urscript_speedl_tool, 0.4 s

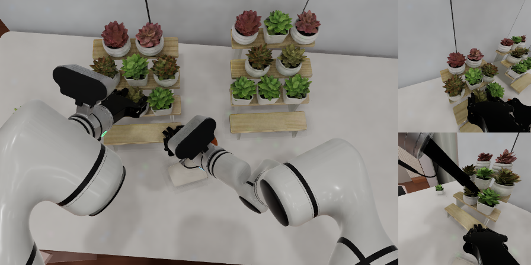R -60 794 282, -56 63 54, 70 0 72, 7. L -137 700 333, 29 70 65, 92 0 -40, 42. Camera 850, 2 94 34, 100 -2 0

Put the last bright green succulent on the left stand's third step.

speedl(in_tool([0.000, 0.000, 0.000, 0.00, 0.00, 0.00]), a=5) # right
rq_move(226) # right
speedl(in_tool([-0.016, -0.008, -0.067, 0.01, -0.02, -0.01]), a=5) # left
rq_move(37) # left
